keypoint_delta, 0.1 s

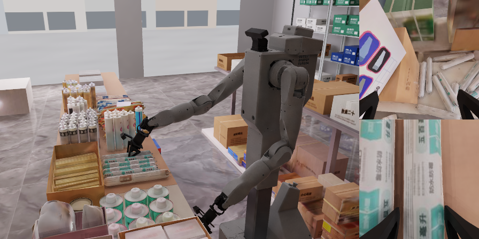R -294 844 1707, -53 84 -14, -25 1 97, 51. L 87 1172 1439, -69 63 -36, -33 17 93, 89. Base. Camera 874, 0 34 94, 100 0 0

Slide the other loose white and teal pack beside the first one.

R500500500501500495498500507 L500500500500500500500500500 B500500500
